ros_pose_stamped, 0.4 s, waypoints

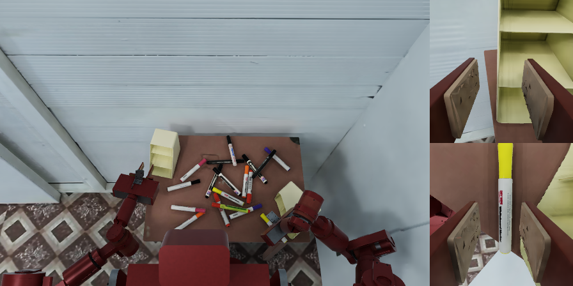R 267 -249 74, 19 5 -98, 63 -77 8, 27. L 480 211 93, 91 -21 -34, -22 -98 1, 29. Camera -1 -21 1282, 44 -1 -90, 0 -100 1
right_pose: {position: {x: 0.2673, y: -0.2494, z: 0.0737}, orientation: {x: 0.936, y: 0.338, z: 0.099, w: 0.009}}
right_gripper: {position: 0.0267}
left_pose: {position: {x: 0.4796, y: 0.2111, z: 0.0933}, orientation: {x: 0.815, y: -0.088, z: 0.569, w: 0.069}}
left_gripper: {position: 0.0294}

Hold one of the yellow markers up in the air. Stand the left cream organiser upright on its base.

right_pose: {position: {x: 0.2727, y: -0.2560, z: 0.0182}, orientation: {x: 0.929, y: 0.333, z: 0.055, w: 0.153}}
right_gripper: {position: 0.0264}
left_pose: {position: {x: 0.5368, y: 0.2036, z: 0.0755}, orientation: {x: 0.815, y: -0.092, z: 0.568, w: 0.067}}
left_gripper: {position: 0.0285}
